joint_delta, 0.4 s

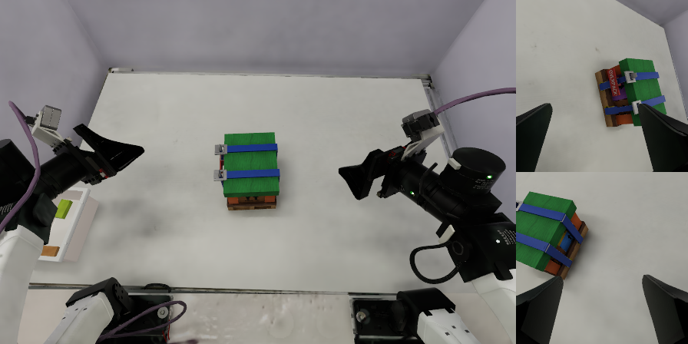R joints 7 47 39 -14 -23 3, 276 -200 223, 79 50 -35, 46 -87 -19, 85. L joints 23 56 37 -10 49 -21, 299 293 212, 84 -45 -30, -16 -74 65, 92. Camera 9 3 706, 45 1 -89, 2 -100 -1

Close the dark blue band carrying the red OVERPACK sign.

R189600493565228687507 L500500500500500500501
